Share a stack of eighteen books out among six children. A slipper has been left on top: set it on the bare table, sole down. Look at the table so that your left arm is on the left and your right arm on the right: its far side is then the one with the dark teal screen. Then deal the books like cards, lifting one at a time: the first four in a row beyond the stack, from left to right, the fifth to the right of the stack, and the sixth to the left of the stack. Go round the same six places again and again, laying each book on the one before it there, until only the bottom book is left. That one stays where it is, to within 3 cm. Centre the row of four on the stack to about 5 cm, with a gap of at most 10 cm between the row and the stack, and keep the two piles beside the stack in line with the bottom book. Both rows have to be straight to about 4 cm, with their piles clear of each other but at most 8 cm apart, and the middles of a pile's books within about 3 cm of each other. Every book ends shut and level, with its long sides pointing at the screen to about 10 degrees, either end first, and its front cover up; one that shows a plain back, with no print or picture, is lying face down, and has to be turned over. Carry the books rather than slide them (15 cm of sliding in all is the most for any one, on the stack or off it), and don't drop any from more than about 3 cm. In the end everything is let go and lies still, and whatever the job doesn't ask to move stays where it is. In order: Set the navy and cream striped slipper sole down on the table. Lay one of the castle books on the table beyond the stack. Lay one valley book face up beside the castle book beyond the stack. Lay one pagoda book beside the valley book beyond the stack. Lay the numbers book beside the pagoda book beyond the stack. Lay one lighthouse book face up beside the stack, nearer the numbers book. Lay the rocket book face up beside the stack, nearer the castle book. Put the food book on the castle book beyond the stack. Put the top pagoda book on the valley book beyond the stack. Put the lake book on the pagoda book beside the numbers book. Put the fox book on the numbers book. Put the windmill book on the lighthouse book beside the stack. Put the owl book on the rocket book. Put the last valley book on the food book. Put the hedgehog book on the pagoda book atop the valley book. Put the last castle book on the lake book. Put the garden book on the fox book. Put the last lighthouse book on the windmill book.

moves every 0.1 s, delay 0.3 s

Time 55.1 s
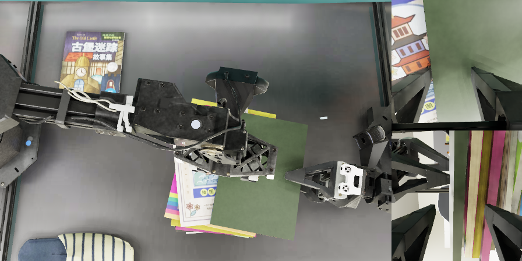C575 R539658271402497520497600500039 L516656276515599496597485481036

R500496500501500500492 L494487502
R500494500501500500492 L487473505
R500493500500500500492 L486468505
R500485501 L481464511
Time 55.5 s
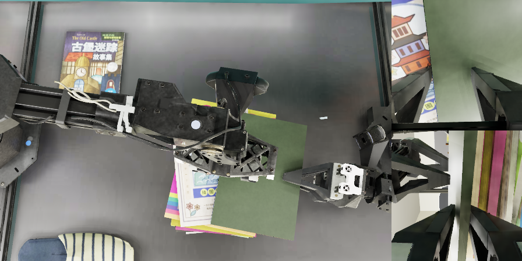C575 R539658271402497520497600500009 L515656276515599496597485481036

R499477502501501500492 L475465515
R496471510505502500492 L467473521
R493468519509504500492 L463482526
R491467527513505501492 L461490526
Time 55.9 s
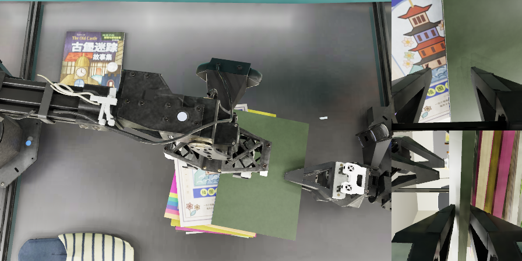C575 R540655271402498520498600501009 L511648276514599496597485481036

R490466529515505502492 L461494524
R492474520511503503492 L472497517
R492474518512502503492 L470498516
R492470519517502503492 L465500516
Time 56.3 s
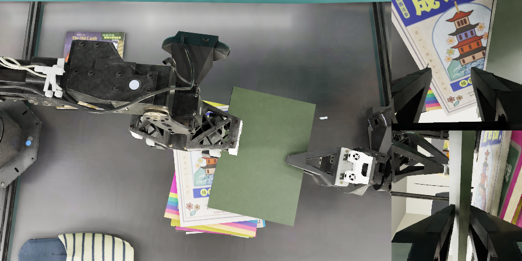C575 R538646278403497524501599515009 L499642283515599496597484481036

R493475516513502504492 L472500514
R494474516513502504492 L471503515
R494471515517502504492 L465506515
R495475512514502504492 L472505514
